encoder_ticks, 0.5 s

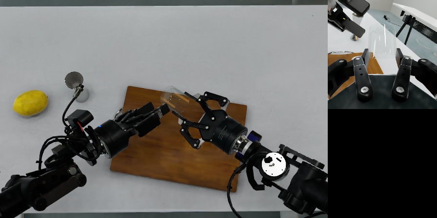R joints 41 -20 5 63 41 27 5, 448 -37 152, 62 76 -22, 78 -55 30, 51. L joints -34 22 -19 -73 71 8 -16, 432 20 180, 61 -76 -22, -33 -50 80, 71. Camera 87 7 1209, 31 0 -95, 0 -100 0
2517,1822,2103,2770,2519,2360,2108,51,1656,2296,1837,1213,2857,2140,1864,71

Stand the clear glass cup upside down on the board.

2517,1821,2103,2771,2519,2360,2108,10,1614,2197,1835,1334,2855,2120,1854,72
